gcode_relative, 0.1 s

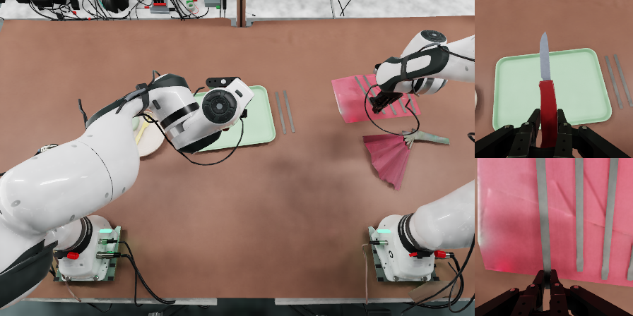R 482 -531 49, -8 1 -100, 28 -96 -4, 12. L 361 56 223, 46 1 -89, 1 -100 0, 27. Camera -97 12 1028, 36 1 -93, 0 -100 -1

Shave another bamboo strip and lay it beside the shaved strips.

T1 G91 G1 X-1.0 Y11.5 Z15.1 A1.8 B2.9 C-2.4 S0.0
T2 G91 G1 X0.0 Y0.0 Z0.0 A0.0 B0.0 C0.0 S0.0
